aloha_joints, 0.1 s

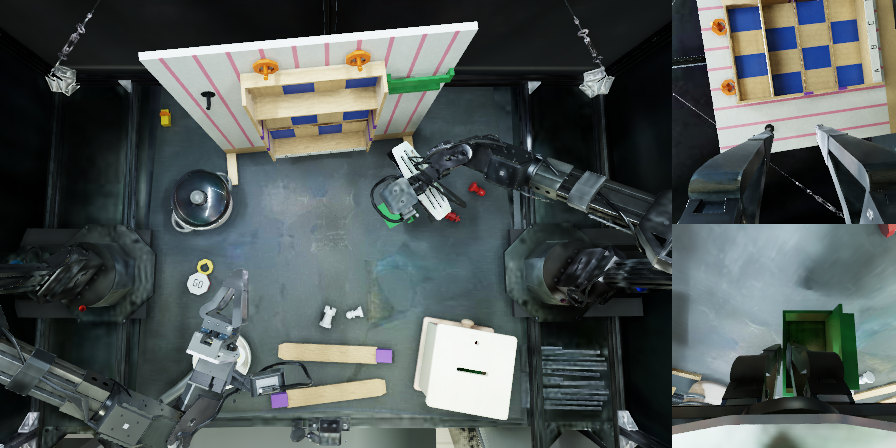R joints -38 2 34 42 45 -100, 147 -122 88, -23 48 -85, -84 -54 -8, 2. L joints -37 2 25 76 100 -28, 0 128 280, 92 -37 -13, -11 7 -99, 30. Camera 15 -2 855, 11 -1 -99, 0 -100 1
[-0.653, 0.039, 0.432, 1.323, 1.749, -0.483, 0.51, -0.669, 0.037, 0.590, 0.733, 0.794, -1.739, 0.04]

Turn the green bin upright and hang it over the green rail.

[-0.653, 0.039, 0.432, 1.323, 1.749, -0.483, 0.51, -0.555, 0.038, 0.501, 0.437, 0.791, -1.504, 0.00]
